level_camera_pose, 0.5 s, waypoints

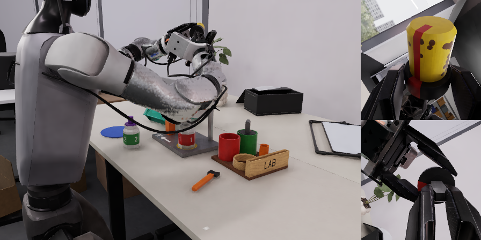R 43 22 886, -11 -43 90, 39 -85 -36, 12. L 48 13 912, 76 -33 -56, -48 -86 -15, 42. Camera 327, 0 29 96, 100 0 0
R511505471489457590539415464012 L512503478576467444452414485042

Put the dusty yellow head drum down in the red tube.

R511505471489457590539415464000 L512503478577468445453413485057
